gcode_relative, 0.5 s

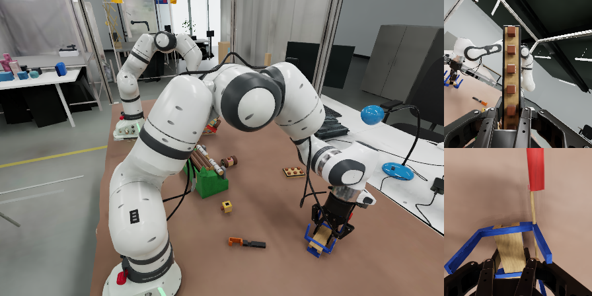R 563 -602 36, -25 -8 -96, 31 -95 0, 45. L 458 88 290, -40 -89 21, -70 45 55, 32. Camera 53 -936 716, 30 79 -53, 93 -36 0

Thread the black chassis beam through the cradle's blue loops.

T1 G91 G1 X0.1 Y0.2 Z29.5 A-0.2 B0.0 C0.1 S4.4
T2 G91 G1 X-14.0 Y0.8 Z-15.8 A19.0 B-2.2 C-2.1 S0.2
